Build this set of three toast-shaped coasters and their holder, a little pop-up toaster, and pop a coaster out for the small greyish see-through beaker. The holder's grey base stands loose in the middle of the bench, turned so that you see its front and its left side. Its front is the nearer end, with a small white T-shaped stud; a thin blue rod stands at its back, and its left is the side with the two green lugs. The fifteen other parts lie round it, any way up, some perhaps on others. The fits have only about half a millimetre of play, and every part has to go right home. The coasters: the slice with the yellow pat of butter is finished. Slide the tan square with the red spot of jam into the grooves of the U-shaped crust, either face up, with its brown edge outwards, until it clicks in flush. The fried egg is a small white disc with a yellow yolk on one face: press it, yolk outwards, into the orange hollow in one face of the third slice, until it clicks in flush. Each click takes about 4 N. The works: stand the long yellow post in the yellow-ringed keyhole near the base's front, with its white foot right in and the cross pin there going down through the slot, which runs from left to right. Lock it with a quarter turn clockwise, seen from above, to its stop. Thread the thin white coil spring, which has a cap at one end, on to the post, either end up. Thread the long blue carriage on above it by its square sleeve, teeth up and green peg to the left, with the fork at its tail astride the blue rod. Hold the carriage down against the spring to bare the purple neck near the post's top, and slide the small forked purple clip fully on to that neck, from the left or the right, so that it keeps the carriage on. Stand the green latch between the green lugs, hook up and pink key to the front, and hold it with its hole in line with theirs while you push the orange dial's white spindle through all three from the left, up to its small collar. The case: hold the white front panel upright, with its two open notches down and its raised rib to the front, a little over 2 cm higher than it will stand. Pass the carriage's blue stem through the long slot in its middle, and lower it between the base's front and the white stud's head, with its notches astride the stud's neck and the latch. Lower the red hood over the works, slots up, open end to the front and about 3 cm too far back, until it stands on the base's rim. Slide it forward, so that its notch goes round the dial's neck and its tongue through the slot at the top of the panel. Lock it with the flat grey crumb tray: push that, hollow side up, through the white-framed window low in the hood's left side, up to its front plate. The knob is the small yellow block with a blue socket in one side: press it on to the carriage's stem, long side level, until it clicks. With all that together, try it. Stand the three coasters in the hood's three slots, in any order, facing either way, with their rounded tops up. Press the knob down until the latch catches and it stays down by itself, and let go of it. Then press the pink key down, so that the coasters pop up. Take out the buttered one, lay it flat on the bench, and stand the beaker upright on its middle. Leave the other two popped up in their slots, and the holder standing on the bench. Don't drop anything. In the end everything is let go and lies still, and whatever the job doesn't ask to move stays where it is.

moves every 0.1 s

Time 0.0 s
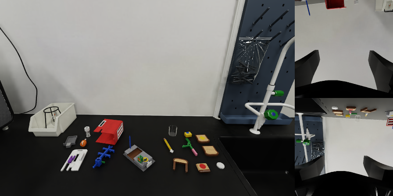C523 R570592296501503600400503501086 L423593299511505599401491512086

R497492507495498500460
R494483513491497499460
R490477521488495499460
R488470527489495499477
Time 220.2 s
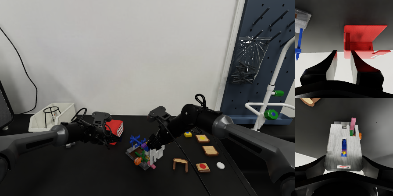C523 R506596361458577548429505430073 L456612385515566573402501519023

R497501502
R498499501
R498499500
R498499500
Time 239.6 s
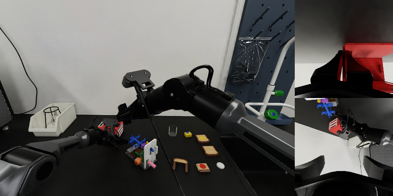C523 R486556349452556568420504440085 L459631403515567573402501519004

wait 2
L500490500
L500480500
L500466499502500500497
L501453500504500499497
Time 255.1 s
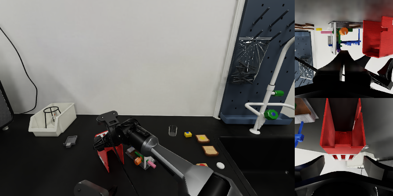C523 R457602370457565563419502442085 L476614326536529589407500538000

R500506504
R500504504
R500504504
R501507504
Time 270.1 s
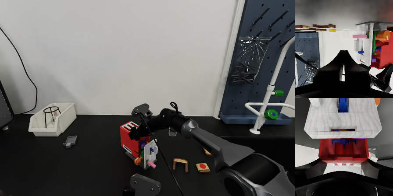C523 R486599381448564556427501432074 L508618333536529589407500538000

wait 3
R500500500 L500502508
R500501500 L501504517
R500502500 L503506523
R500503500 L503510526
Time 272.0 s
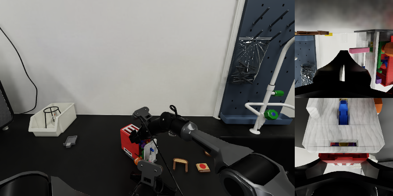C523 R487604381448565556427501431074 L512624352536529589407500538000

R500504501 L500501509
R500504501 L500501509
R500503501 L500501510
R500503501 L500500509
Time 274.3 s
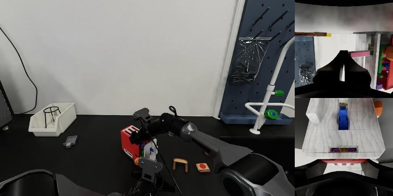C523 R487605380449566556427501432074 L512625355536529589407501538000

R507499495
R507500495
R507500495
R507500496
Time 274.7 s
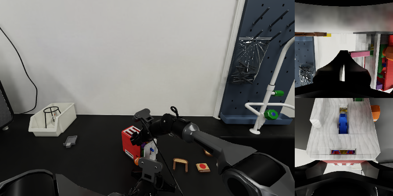C523 R488605379449566556427502432074 L512625355536529589407501538000

R507499496
R508500495
R508500495
R509500495
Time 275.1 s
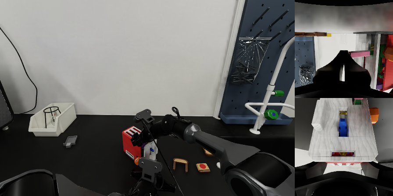C523 R489605378449565557427502432074 L512625355536529588407501538000

R509499494
R509499494
R509500494
R509500494
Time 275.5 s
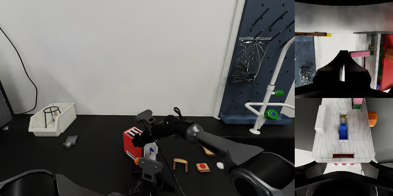C523 R490605377449565556427502432074 L512625355536529588407501538000

R509500494
R509500495
R508500495
R508500495
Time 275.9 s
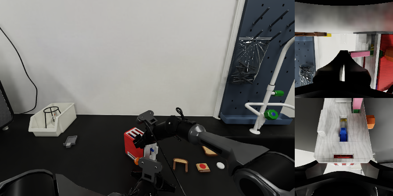C523 R492605375449565556427502432074 L512625355536529588407501538000

R508500495
R507500497
R506500497
R505500497
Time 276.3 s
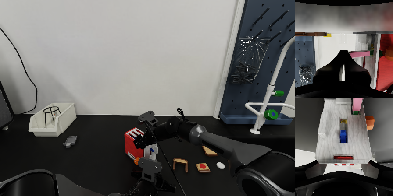C523 R492605375449565557427502432074 L512625355536529588407501538000

R505500498
R505500498
R505500498
R505500498
R505500498
R503500498
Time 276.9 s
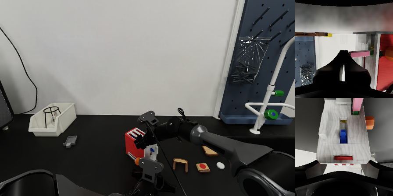C523 R493605375449565556426502432074 L513625355537529588408501538000

R502500499 L498500501
L498500502
L498500502
L498499502
L498499502
L497500502
L498500502
L498500502
L498500501
L498500501
L498500501
L498500501
L498500501
L498500501
L498500501
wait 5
L501499497
L504499492500501500500
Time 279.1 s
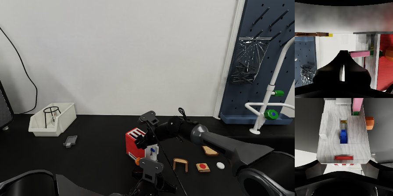C523 R493605375449566556427501432074 L513625355537529588408501539000

L506499489
L507498486
L509498484
L511498482
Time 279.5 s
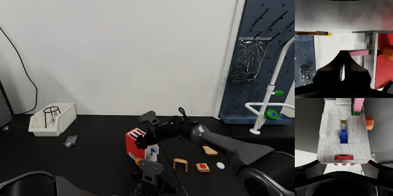C523 R494605374450566556427501432074 L512625354536529589407501537000

L510496475500503501500
L509495467499504501500
L507493463499504501500
R498499501 L509492460498506501500
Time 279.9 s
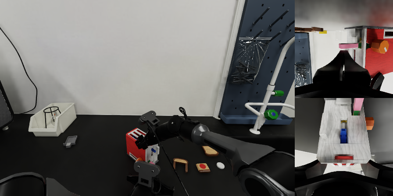C523 R494605374450567555427502432074 L508622350531528591405501532000

R498500501 L500491470498505502537
R498500501 L489491483499502502537
R498500501 L482492492499500502526
R498500501 L490497493499502502507
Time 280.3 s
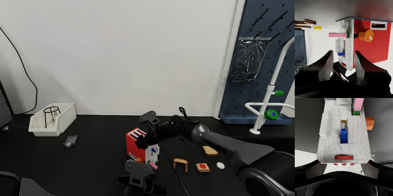C523 R494605374450567555427502432074 L500617348527527592404501528036

R498499501 L490498496498503502500
L487497499497503502500
L487497499497504502500
L486499501496504501500
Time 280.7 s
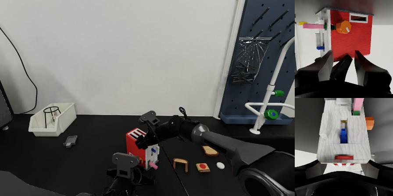C523 R494605374450567555427502432074 L489612352522526594402502522036

L485501501496504501500
L485501502495504501500
L484501504496504501500
L484502505496503501500
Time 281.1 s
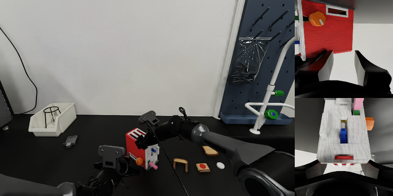C523 R494605374450566555427502431074 L476609357517526595402503517036

L483502506496502502500
L495506501495504502500
L495506502496504502500
L491506504496503501500
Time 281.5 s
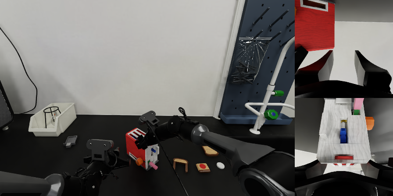C523 R494605374450566556427502432074 L465607362512526596401504511036

L486505507496502501500
L495506504496503501500
L495506505496503501500
L492506507496502501500
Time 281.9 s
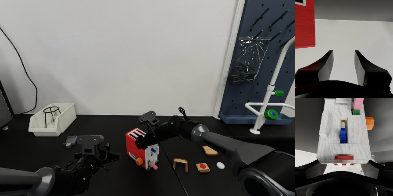C523 R494605374450566556427502432074 L455605366506526596400504505036

L487504510496501501500
L495504508496502501500
L496502510497503500500
L493501512497502500500
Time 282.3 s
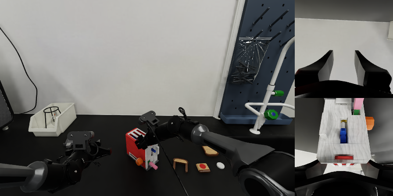C523 R494605374450566556427502432074 L444605371500527596400505499036

L489501515497502500500
L497503511497503501500
L497506512497503501500
L494508515497502501500
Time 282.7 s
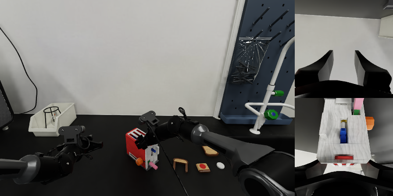C523 R494605374450566556427502432074 L434602375495525597400505494036

L488509518496501501500
L496509514496502501500
L496510514496503501500
L493511517496503501500
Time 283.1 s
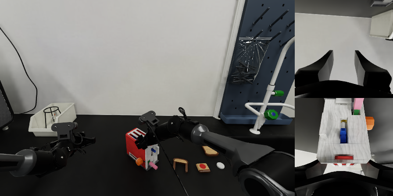C523 R494605374450566556427502432074 L423602380490525596401505488036

L489511520496502501500
L496510515496503500500
L496512516495503500500
L492513518495503501500
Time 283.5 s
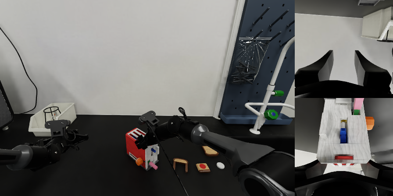C523 R494605374450566556427502432074 L413603386486526595401504484036

L488514522495502502500
L497512516495503501500
L497515517495503501500
L494519519495503501500
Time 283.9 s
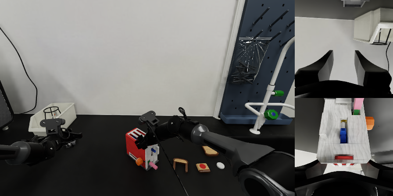C523 R494605374450566556427502432074 L403606391482528594402502480036

L493521520494503501500
L499518516495503500500
L506519512495503500500
L511520510495504499500
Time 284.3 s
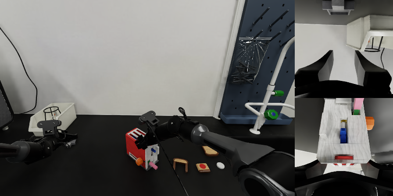C523 R494605374450566556427502432074 L395612394479531593403501477036

L515520510495504499500
L516518509495504499500
L517515508496504499500
L517512507496504500500
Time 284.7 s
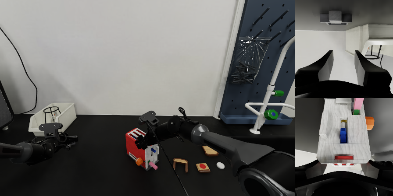C523 R494605374450566556427502432074 L393617395478534592403501477036

L518511507497504500500
L518509507497504500500
L518509507497504499500
L518508507497504499500
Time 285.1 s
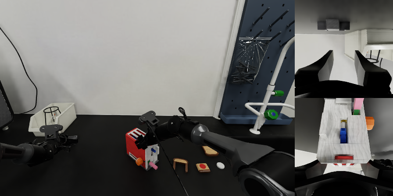C523 R494605374450566556427502432074 L392620396478535591403500476036

L519505507498505499500
L521503506498505499500
L522502505498505499500
L522501505498505500500
